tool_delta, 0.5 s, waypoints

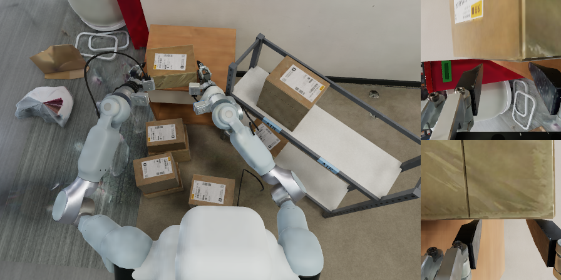R -39 1012 691, -34 28 90, -3 -96 29, 47. L -257 1011 679, 18 47 87, 6 87 -48, 47. Camera 1519, 1 94 34, 100 -1 0

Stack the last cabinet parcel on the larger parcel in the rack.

R515506504500500499501 L517494503500500500499
